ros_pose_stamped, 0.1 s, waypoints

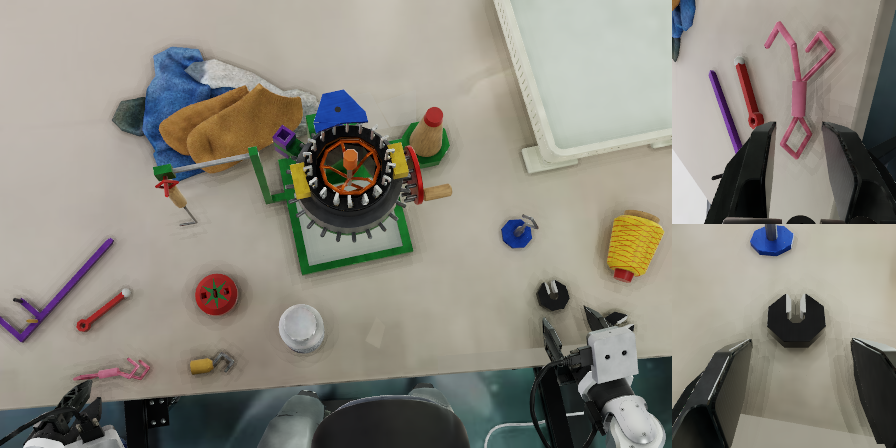R 192 -268 31, 85 17 -50, 20 -98 0, 55. L 119 343 47, 73 -22 -65, -69 -16 -71, 26. Camera 90 39 927, 26 -1 -96, -4 -100 0
right_pose: {position: {x: 0.1920, y: -0.2684, z: 0.0307}, orientation: {x: -0.861, y: -0.086, z: -0.499, w: 0.048}}
right_gripper: {position: 0.0551}
left_pose: {position: {x: 0.1187, y: 0.3430, z: 0.0467}, orientation: {x: -0.662, y: 0.622, z: -0.375, w: 0.184}}
left_gripper: {position: 0.0262}

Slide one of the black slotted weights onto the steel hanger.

right_pose: {position: {x: 0.1980, y: -0.2666, z: 0.0266}, orientation: {x: -0.860, y: -0.081, z: -0.501, w: 0.045}}
right_gripper: {position: 0.0564}
left_pose: {position: {x: 0.1180, y: 0.3430, z: 0.0472}, orientation: {x: -0.663, y: 0.625, z: -0.368, w: 0.185}}
left_gripper: {position: 0.0273}
